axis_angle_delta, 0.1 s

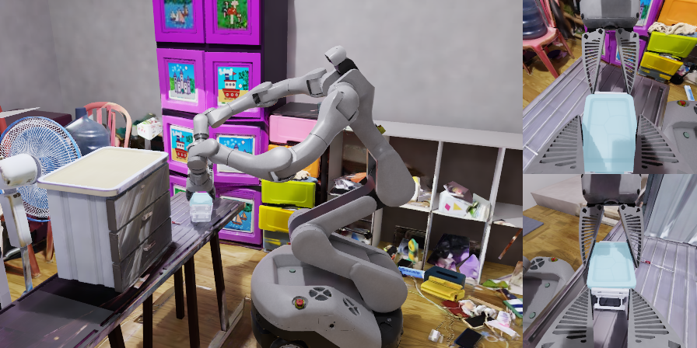R 553 -83 87, -5 67 -74, 100 7 -1, 63. L 550 -10 87, 5 -64 -77, -100 -7 0, 95. Base. Camera 329 1826 862, -2 -94 -34, -100 2 0

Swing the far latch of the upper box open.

right position: 0.0 -0.7 -0.2; rotation: 0.94 -0.27 -0.19 0.1; gripper: 6.0
left position: -0.1 -0.2 0.1; rotation: -0.84 0.43 -0.32 0.2; gripper: 8.5
